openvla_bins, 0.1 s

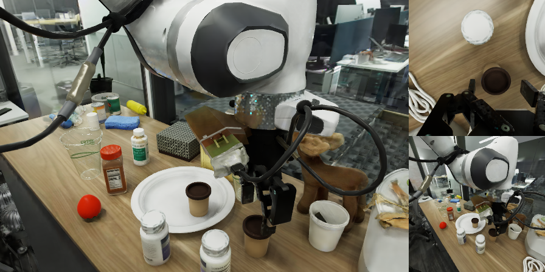R 84 128 448, 0 90 43, -28 -41 86, 68. Camera 392, -1 -90 -44

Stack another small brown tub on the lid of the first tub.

128 132 130 128 128 128 211
